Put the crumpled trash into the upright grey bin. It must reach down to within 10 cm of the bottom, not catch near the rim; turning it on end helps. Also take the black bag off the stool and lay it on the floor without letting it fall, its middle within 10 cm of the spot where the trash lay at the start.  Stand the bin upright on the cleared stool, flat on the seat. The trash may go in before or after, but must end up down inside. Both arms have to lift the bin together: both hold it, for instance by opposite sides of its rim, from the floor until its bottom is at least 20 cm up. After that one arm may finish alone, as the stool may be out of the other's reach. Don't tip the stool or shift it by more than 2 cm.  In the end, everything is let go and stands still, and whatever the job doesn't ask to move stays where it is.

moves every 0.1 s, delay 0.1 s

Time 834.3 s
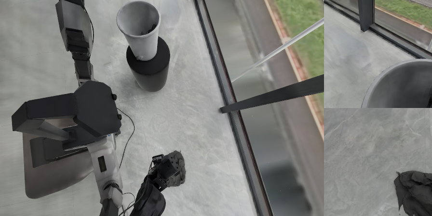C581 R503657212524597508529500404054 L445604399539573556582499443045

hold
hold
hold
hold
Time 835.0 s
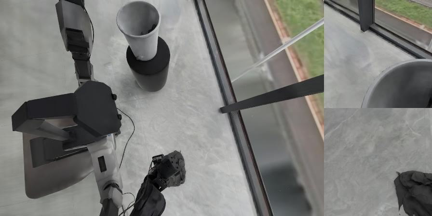C581 R503657212524597508529500404054 L445604399539573556582499443045

done
